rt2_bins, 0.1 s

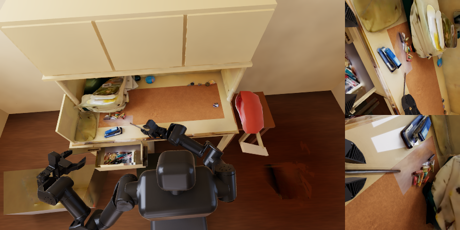R 476 202 24, 44 71 -55, 85 -53 0, 22. L 262 550 214, 71 -39 -58, -48 -88 1, 94. Camera -100 8 1306, 46 -2 -89, -8 -100 -2

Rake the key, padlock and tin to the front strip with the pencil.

0 128 128 126 128 128 128 202 128 128 128 128 128 128 0
